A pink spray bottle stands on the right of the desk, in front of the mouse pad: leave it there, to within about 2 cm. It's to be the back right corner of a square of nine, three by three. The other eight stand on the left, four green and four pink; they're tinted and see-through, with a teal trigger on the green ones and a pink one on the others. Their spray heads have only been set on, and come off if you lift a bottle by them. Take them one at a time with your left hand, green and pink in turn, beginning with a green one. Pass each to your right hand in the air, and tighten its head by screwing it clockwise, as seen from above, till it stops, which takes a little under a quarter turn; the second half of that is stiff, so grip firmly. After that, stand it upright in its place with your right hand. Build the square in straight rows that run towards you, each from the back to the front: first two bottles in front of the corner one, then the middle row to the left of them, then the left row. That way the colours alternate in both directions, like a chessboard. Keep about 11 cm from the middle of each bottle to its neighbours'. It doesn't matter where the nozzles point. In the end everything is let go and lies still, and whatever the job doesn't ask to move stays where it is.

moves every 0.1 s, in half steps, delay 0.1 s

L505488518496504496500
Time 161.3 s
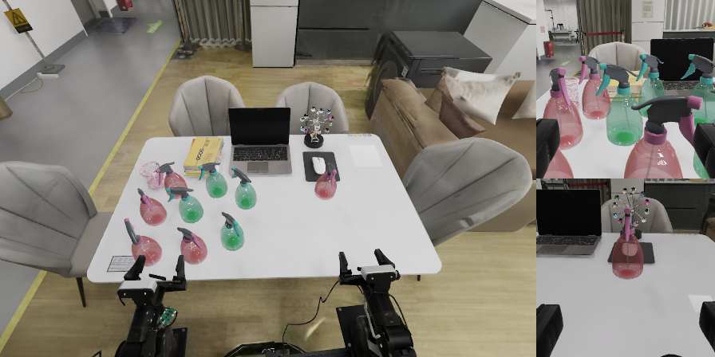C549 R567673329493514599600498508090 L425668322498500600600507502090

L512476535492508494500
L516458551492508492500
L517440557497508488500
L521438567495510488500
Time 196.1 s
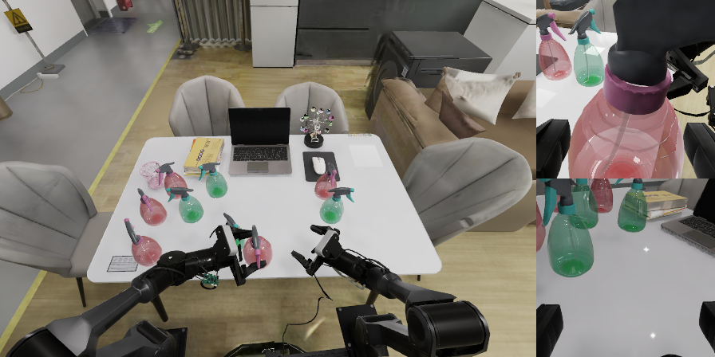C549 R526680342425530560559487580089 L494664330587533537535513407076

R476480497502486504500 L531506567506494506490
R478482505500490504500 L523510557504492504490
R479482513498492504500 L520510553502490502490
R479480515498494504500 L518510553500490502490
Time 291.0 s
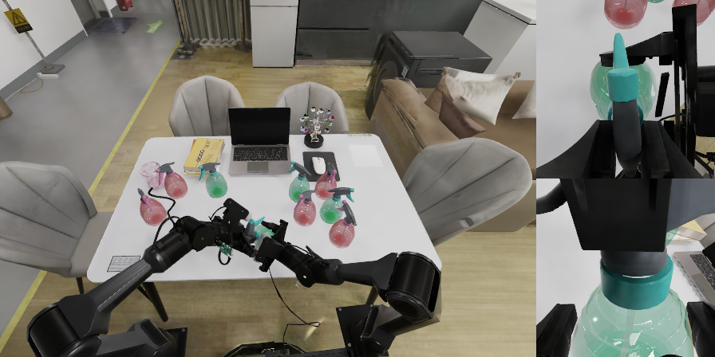C549 R492681347437540567541444572069 L485665337548579539571492430014

R500504498 L496504498498500502525
L498502500496496500518
L510484510495484486500
L513480513497482484500
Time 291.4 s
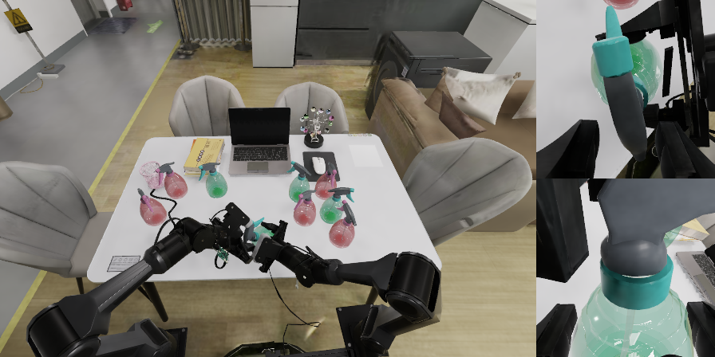C549 R491682347437541566540444573069 L483669335544583536565498424037

L513480513497484484500
L512482511499486486500
L502474502498492490500
L490468494498494496500
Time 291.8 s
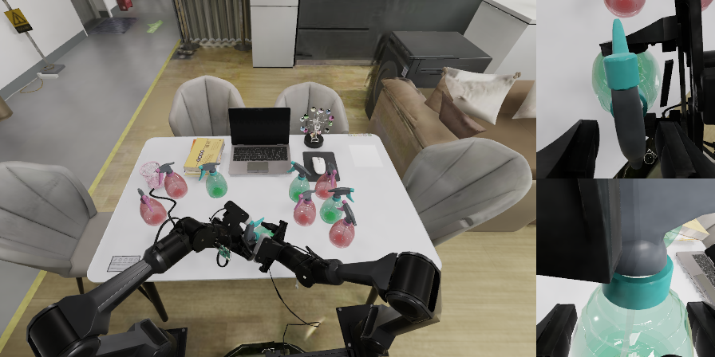C549 R491682347437541566540444573069 L484667336546581537569494428037

L475450479
L461436468
L467454474
R528500511494514510490 L453470488504494502513
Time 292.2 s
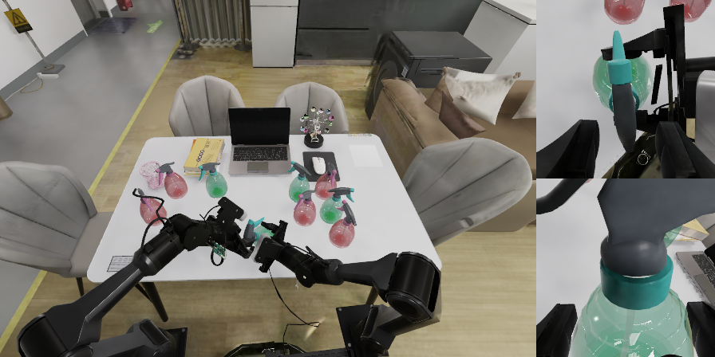C549 R491682347437540566540444573069 L481658333547580538570492429037

R555498521487526517490 L438482501508488504513
R569498523485532521490 L427504521512480507507
R571498523485532521490 L426530533512476509500
R565498521487528519490 L430548543512474509500
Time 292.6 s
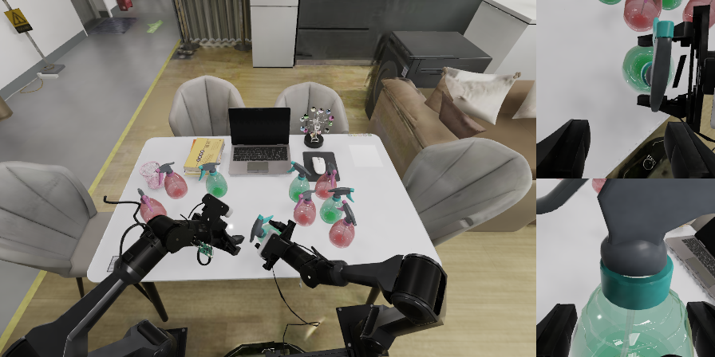C549 R499681350442539572555453569069 L471656335543578546577496436049

R561498519489526520490 L432550549516474507512
R557500517489526518490 L432548551516474505512
R557500517489526518490 L432548551518472503507
R543502512491518512490 L450534538514482503500
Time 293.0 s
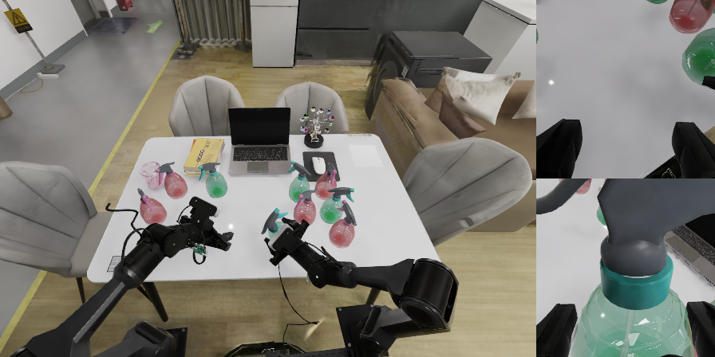C549 R508681352449538577568464563069 L461665343534575557586500449061

R543502512493518512490 L448534536514482505515
R545502512493520514490 L444538539516480505514
R553502512491522516490 L436546543516476503507
R544504510493518512490 L450538534512482505500
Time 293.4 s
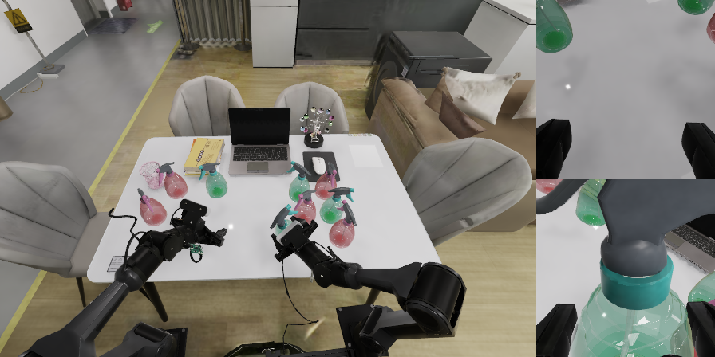C549 R514680354454537581577472557069 L453670349526570567592503461074

R544506510493518512490 L446540534512482505515
R546508510493520512490 L440544535514480505515
R553508512491524514490 L430550541516474505508
R542506510494518510490 L449538530512482503500
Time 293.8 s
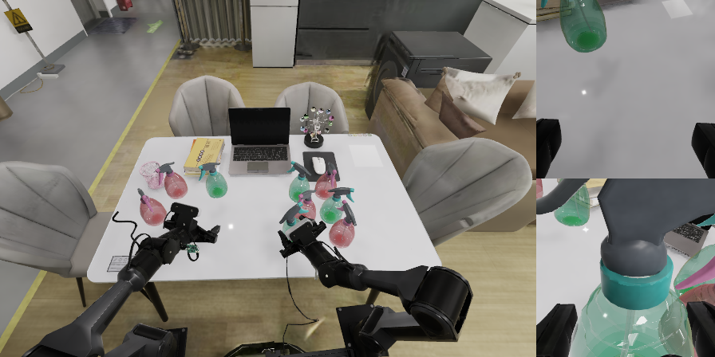C549 R521680356460536584585479549069 L444676354517565574596505473089

R542510510494518510490 L447534528514482501500
R546512510495520512490 L439536529516480503500
R552514510493522514490 L429542531518476503500
R556516511495524516490 L425542529518474501500
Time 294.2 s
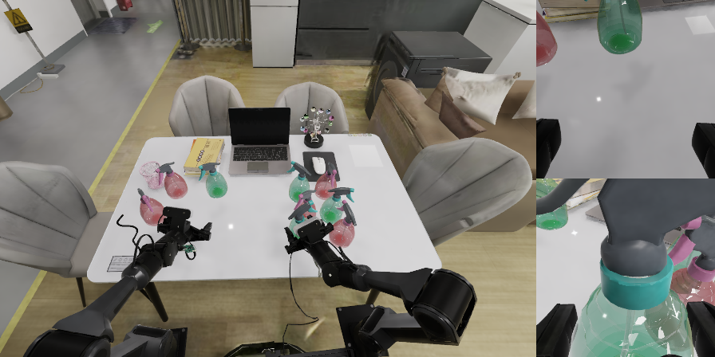C549 R527681358467536587591487540069 L435682359507560580599506487089

R558520511495526516490 L423538527520476499500
R554522510495524514490 L429530523520478501500
R543540512496520510490 L429526521522478501500
R538560512496518504490 L425522521522478501500
